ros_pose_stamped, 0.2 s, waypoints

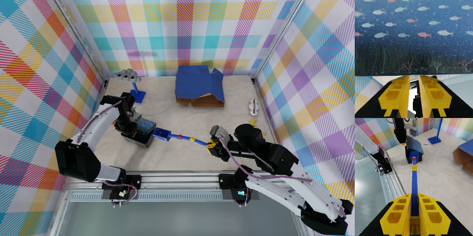R 109 -125 247, 33 74 -59, 86 -49 -13, 11. L 219 260 139, -8 4 -100, -39 -92 -1, 16. Camera -109 0 850, 51 1 -86, 0 -100 -2
right_pose: {position: {x: 0.1091, y: -0.1254, z: 0.2471}, orientation: {x: -0.784, y: -0.424, z: -0.359, w: 0.277}}
right_gripper: {position: 0.0105}
left_pose: {position: {x: 0.2191, y: 0.2599, z: 0.1387}, orientation: {x: -0.979, y: 0.197, z: 0.044, w: 0.014}}
left_gripper: {position: 0.0162}

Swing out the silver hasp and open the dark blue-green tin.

right_pose: {position: {x: 0.1964, y: -0.1059, z: 0.2395}, orientation: {x: -0.773, y: -0.439, z: -0.405, w: 0.215}}
right_gripper: {position: 0.0000}
left_pose: {position: {x: 0.2086, y: 0.2670, z: 0.1138}, orientation: {x: -0.979, y: 0.201, z: 0.025, w: 0.013}}
left_gripper: {position: 0.0110}
